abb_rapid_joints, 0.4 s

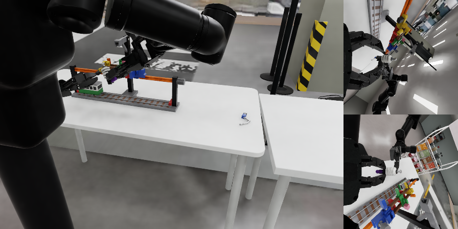R joints -54 -55 69 -106 -65 38 29, 444 -36 185, 11 80 -59, 90 -33 -28, 17. L joints -9 42 -59 -92 79 -24 -33, 430 25 190, 56 -80 22, -72 -34 60, 52. Camera -420 -484 559, 84 19 -50, 22 -98 1
T_ROB_R: MoveAbsJ [-53.6,-54.7,69.0,-106.1,-65.3,37.9,29.5], vmax, fine, tool0;
T_ROB_R: g_MoveTo 17.3;
T_ROB_L: MoveAbsJ [-9.1,42.5,-58.8,-92.2,79.1,-23.7,-33.2], vmax, fine, tool0;
T_ROB_L: g_MoveTo 52.0;

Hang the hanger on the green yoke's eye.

T_ROB_R: MoveAbsJ [-53.5,-54.7,69.0,-106.1,-65.5,37.9,29.3], vmax, fine, tool0;
T_ROB_R: g_MoveTo 0.0;
T_ROB_L: MoveAbsJ [-10.9,40.2,-59.1,-91.0,78.6,-22.4,-31.8], vmax, fine, tool0;
T_ROB_L: g_MoveTo 51.6;
